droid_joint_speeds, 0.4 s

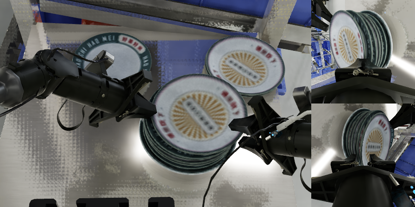R joints -13 64 -30 63 48 -13, 261 -203 119, 48 57 -66, 43 50 75, 30. L joints -29 102 -67 -64 42 6, 314 -26 113, 12 -76 -64, -11 63 -77, 0. Camera -126 -13 762, 57 -4 -82, -1 -100 4

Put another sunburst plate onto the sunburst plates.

[0.00, 0.00, 0.01, 0.00, 0.00, 0.00, 0.65, 0.00, 0.00, 0.00, 0.00, 0.00, -0.01, 1.00]
